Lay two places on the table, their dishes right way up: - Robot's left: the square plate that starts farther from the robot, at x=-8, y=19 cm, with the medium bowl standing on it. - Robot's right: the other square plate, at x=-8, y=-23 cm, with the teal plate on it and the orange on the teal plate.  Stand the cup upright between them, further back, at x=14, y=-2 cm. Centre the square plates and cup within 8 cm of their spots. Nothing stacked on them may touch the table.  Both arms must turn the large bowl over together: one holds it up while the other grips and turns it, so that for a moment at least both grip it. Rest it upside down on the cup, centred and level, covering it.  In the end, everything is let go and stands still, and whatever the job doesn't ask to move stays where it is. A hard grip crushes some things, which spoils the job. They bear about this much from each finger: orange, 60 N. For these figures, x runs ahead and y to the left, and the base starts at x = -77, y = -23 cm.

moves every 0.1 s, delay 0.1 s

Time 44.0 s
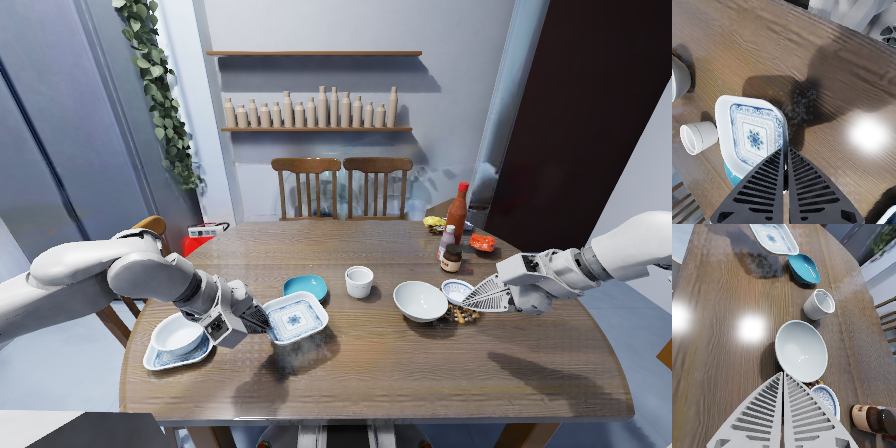C528 R576615374457579544504452588000e625563253 L461629367536585538425551459002e381545267 E500527

R524501530506497493500e506488517 L529487509503513501499
R524500530506497492500 L531486512504513500499
R524501533506497492500 L533492510503514501499
R526499535507497492500 L535493511503515501499
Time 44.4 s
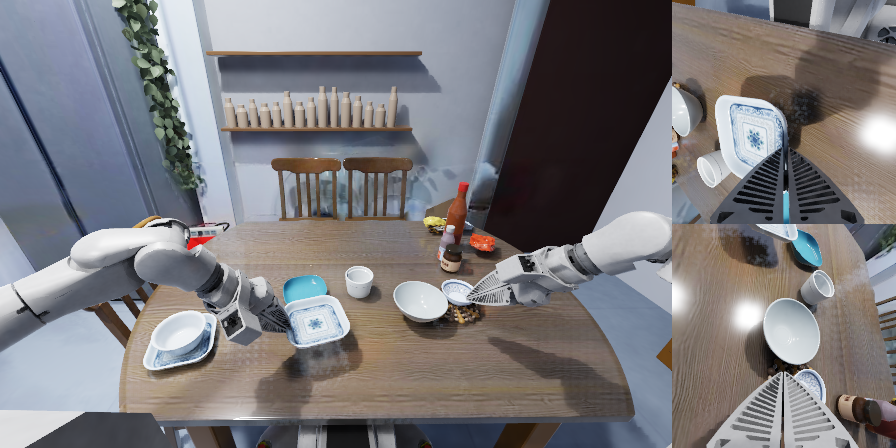C528 R584619384462580547494448585000e626561259 L474628367543585531417551475002e384549278 E500527

R527496536508498492500e493509520 L536493512503515500499e515502537
R526497535508498492500e490514520 L536496511503513500499e515499535
R520502533507497494500 L533496514504511501499
R521502533506497494500 L534499511503511500499
